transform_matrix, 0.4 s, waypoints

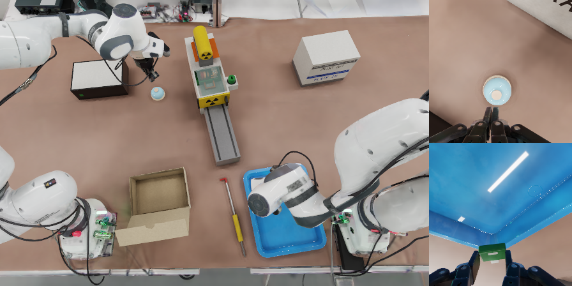R 149 -273 81, 44 -52 -74, 71 70 -7, 33. L 561 296 129, 0 0 -100, -74 -67 0, 0. Camera -86 18 1053, 35 1 -94, -1 -100 -1
right matrix: -0.549 0.713 0.435 0.149 0.494 0.697 -0.520 -0.273 -0.674 -0.071 -0.735 0.081; gripper: 0.033
left matrix: 0.674 -0.739 -0.005 0.561 -0.739 -0.674 0.005 0.296 -0.006 0.000 -1.000 0.129; gripper: 0.000

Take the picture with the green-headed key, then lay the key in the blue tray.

right matrix: -0.495 0.701 0.513 0.136 0.487 0.713 -0.504 -0.287 -0.719 0.001 -0.695 0.035; gripper: 0.000
left matrix: 0.674 -0.739 -0.004 0.561 -0.739 -0.674 0.006 0.296 -0.007 -0.001 -1.000 0.129
